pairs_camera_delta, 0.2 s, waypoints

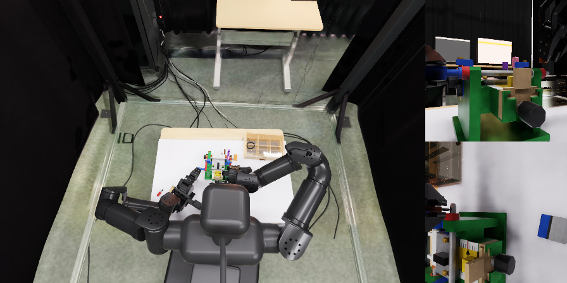R 105 154 1254, 2 -6 100, -100 -7 2, 6. L -81 159 1293, 55 -74 39, -1 46 89, 18. Camera 1337, 1 -46 -89

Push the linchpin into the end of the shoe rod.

R: position x=+0 y=+5 z=+4 rotation rx=-0.6 ry=+0.1 rz=-0.2 grip=-6 | L: grip=-18
